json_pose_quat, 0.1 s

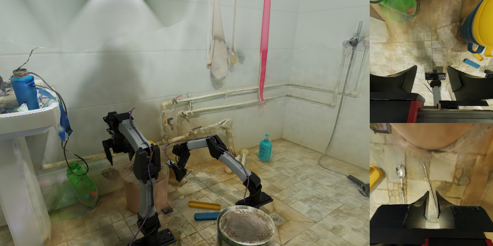R 462 -60 66, -11 55 -83, 98 18 -1, 17. L 274 353 402, 46 -1 -89, 0 -100 1, 87. Camera -817 584 958, 83 -45 -32, -48 -88 0
{"right": {"position": [0.462, -0.060, 0.066], "rotation": [0.226, -0.615, -0.733, -0.183], "gripper": 0.017}, "left": {"position": [0.274, 0.353, 0.402], "rotation": [0.006, 0.972, 0.001, 0.235], "gripper": 0.087}}

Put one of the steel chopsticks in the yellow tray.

{"right": {"position": [0.459, -0.070, 0.066], "rotation": [0.238, -0.586, -0.750, -0.193], "gripper": 0.018}}
